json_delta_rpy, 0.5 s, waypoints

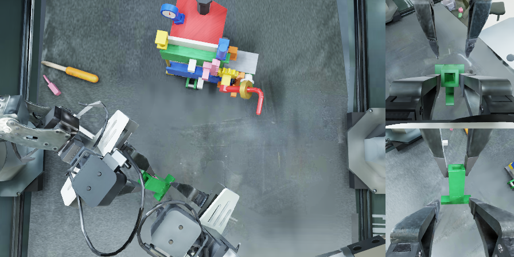R -77 47 229, 43 61 -66, 82 -57 0, 39. L -44 86 235, -43 -62 -65, -81 58 -1, 22. Camera 2 -2 719, 8 1 -100, -1 -100 -1

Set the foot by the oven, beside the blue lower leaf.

{"right": {"position": {"x": 17.1, "y": 18.2, "z": -16.7}, "rotation": {"roll": -1.4, "pitch": 0.2, "yaw": -0.8}, "grip": 0.65}, "left": {"position": {"x": 0.0, "y": 0.0, "z": -0.1}, "grip": 0.00}}
